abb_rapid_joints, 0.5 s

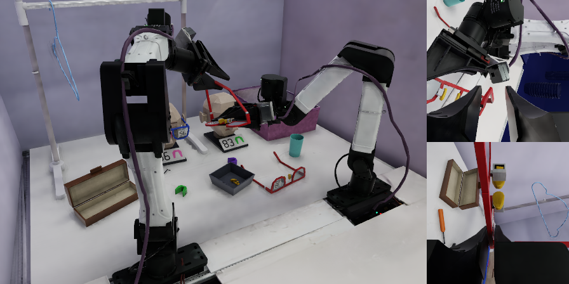R joints 35 94 38 54 -64 -72, 249 38 221, -17 99 0, 33 6 94, 4. L joints -24 80 85 -43 54 -30, 233 43 354, 8 -93 -35, -42 -35 83, 29. Camera -466 417 610, 78 -39 -49, -45 -89 1
T_ROB_R: MoveAbsJ [35.4,93.5,38.2,54.1,-64.4,-71.6], vmax, fine, tool0;
T_ROB_R: g_MoveTo 4.1;
T_ROB_L: MoveAbsJ [-24.1,80.2,85.5,-43.5,54.1,-29.9], vmax, fine, tool0;
T_ROB_L: g_MoveTo 29.4;

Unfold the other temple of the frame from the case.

T_ROB_R: MoveAbsJ [35.4,93.5,38.2,54.1,-64.6,-71.7], vmax, fine, tool0;
T_ROB_R: g_MoveTo 0.0;
T_ROB_L: MoveAbsJ [-31.9,74.9,92.0,-48.8,47.1,-10.2], vmax, fine, tool0;
T_ROB_L: g_MoveTo 30.3;
